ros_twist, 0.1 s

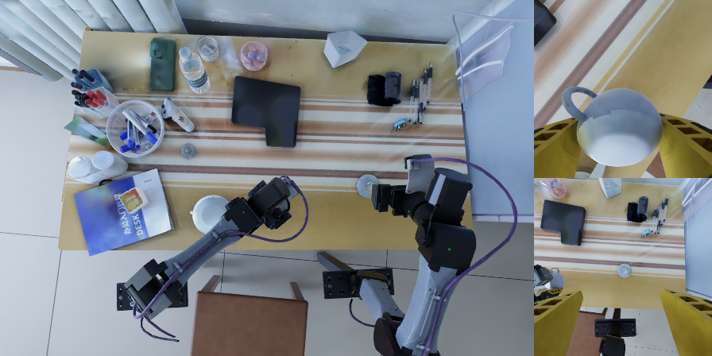R 269 -354 302, 46 1 -89, 0 -100 -1, 93. L 255 -72 75, 14 -37 -92, -81 -57 11, 73. Camera 225 -36 1173, 9 -1 -100, -5 -100 1

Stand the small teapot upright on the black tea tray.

right_twist: {linear: {x: 0.027, y: 0.077, z: -0.013}, angular: {x: 0.58, y: 0.02, z: -0.31}}
right_gripper: {position: 0.093}
left_twist: {linear: {x: 0.042, y: 0.033, z: 0.030}, angular: {x: -0.31, y: -0.67, z: -0.66}}
left_gripper: {position: 0.032}
